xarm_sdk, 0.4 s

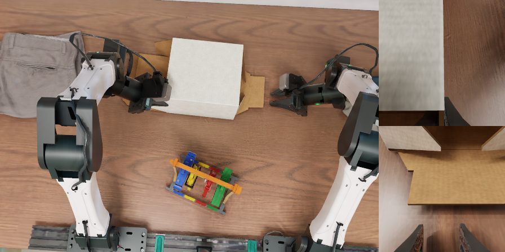R 425 -190 18, 6 82 -57, 100 -6 1, 30. L 371 132 74, -5 -73 -68, -100 6 0, 3. Camera 48 39 921, 29 2 -96, 6 -100 0
right.set_servo_cartesian([424.7, -190.1, 17.7, 179.3, -55.1, 86.9])
right.set_gripper_position(270)
left.set_servo_cartesian([371.0, 131.8, 74.5, 179.7, -47.3, -93.3])
left.set_gripper_position(27)

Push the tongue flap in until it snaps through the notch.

right.set_servo_cartesian([424.5, -187.3, 15.6, 179.5, -54.8, 86.7])
right.set_gripper_position(267)
left.set_servo_cartesian([371.0, 131.8, 74.5, 179.7, -47.2, -93.2])
left.set_gripper_position(0)
